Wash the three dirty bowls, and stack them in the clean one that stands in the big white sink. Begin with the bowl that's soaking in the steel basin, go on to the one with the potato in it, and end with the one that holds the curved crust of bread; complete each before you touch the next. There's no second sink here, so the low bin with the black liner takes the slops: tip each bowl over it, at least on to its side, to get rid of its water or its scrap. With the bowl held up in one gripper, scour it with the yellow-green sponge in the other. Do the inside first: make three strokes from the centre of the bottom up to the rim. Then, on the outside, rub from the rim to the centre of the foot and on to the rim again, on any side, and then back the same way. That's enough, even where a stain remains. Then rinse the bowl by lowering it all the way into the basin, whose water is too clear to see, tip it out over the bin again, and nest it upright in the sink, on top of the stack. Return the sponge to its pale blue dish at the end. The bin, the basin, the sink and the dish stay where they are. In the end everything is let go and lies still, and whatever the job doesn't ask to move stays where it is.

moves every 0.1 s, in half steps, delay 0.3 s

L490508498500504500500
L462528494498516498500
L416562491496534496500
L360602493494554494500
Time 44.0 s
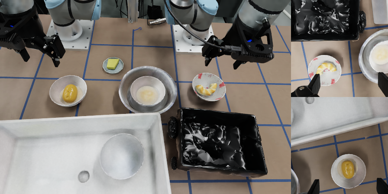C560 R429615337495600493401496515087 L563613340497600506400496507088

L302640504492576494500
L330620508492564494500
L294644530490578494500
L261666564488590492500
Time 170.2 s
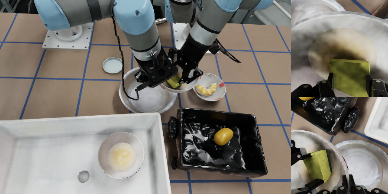C560 R518635340527595514414530458006 L531640343469592477563502423047

L526504540522500476490
L522502536520500478490
L522498538518500480490
L522494538518500480490
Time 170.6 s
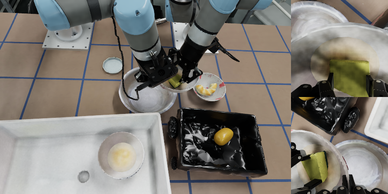C560 R518635340527595514414530458006 L533642346476595483563502423047

L522486536518500480490
L524480536518500480490
L522474534518500480490
L520470532516500480490
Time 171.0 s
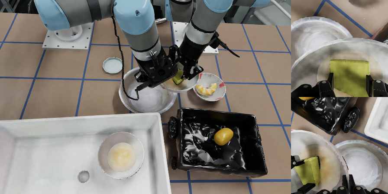C560 R518635340527595514414530458006 L536642351485598490564503423047

L518470528514500484490
L514466524514500484490
L514462520512500486490
L512458518512500486490
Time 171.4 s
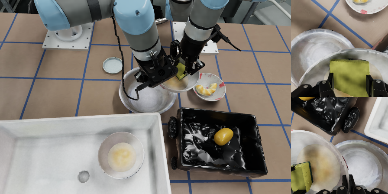C560 R518635340527595514414530458006 L539638355494600498564503423047

L512456516512500486490
L510454516512500486490
L510454518514500486490
L508464514510500488490
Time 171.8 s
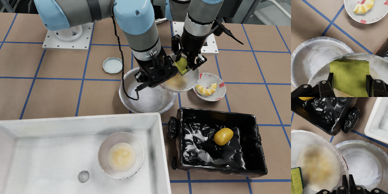C560 R518635340527595514414530458006 L540634357499600503564503423047

L498482502502504500490
L488498490494508510490
L478510480486510518490
L478514480486510518490
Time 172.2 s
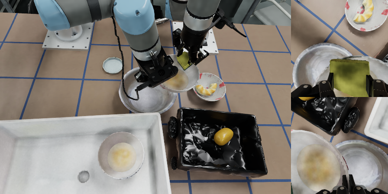C560 R518635340527595514414530458006 L541629359504600507564503423047

L480518474484510518490
L480520472484510518490
L482524468484508518490
L482526464484508518490
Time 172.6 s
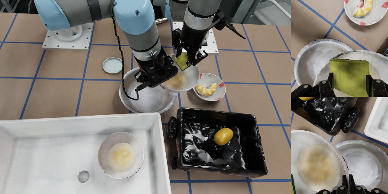C560 R518635340527595514414530458006 L539630358499600504561503421047

L482526462486508518490
L486520470488508514490
L486520470488508514490
L484522470488508514490
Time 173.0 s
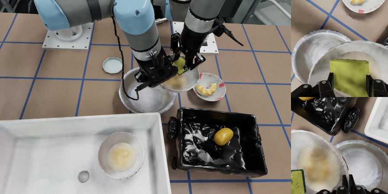C560 R518635340527595514414530458006 L537632354491600497558503419047

L484526468488508516490
L482528466488508518490
L482528464486508518490
L486524470490508514490
